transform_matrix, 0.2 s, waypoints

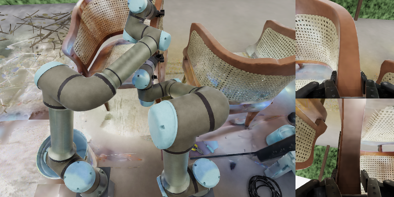R 623 -78 332, 92 -24 -31, 19 96 -19, 46. L 799 -93 459, 74 -32 -60, -28 -95 15, 44. Camera -138 -31 992, 56 0 -83, -2 -100 -2
right matrix: -0.347 0.190 0.918 0.623 -0.111 0.964 -0.242 -0.078 -0.931 -0.186 -0.314 0.332; gripper: 0.046
left matrix: 0.613 -0.282 0.738 0.799 -0.054 -0.947 -0.317 -0.093 0.788 0.154 -0.595 0.459; gripper: 0.044

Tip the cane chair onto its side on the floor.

right matrix: -0.333 0.188 0.924 0.619 -0.109 0.966 -0.236 -0.074 -0.937 -0.180 -0.301 0.335; gripper: 0.005
left matrix: 0.624 -0.285 0.728 0.788 -0.053 -0.944 -0.324 -0.098 0.779 0.164 -0.605 0.457; gripper: 0.005
